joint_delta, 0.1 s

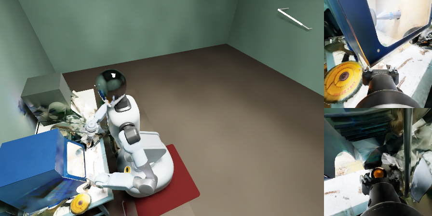R joints -55 37 -10 114 104 -23 69, 370 -275 17, 33 -9 -94, -29 -96 0, 85. L joints 68 -56 -4 -104 -20 33 9, 425 104 11, 57 -44 -69, -61 -79 0, 71. Camera 41 835 1366, -28 -68 -68, -93 38 0

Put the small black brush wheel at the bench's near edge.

R511491485499505507496499 L500499503506502494498499
